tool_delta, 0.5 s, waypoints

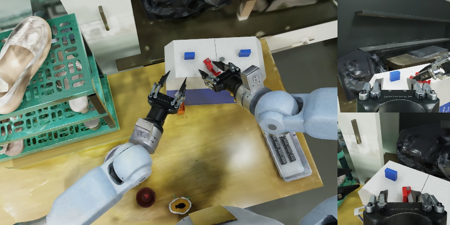R 119 837 384, -44 61 66, 83 1 55, 50. L 24 810 341, 39 21 89, 92 -1 -40, 52. Camera 1178, 0 96 27, 100 0 0

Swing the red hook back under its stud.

R494509503498498500501 L499500500500500500501
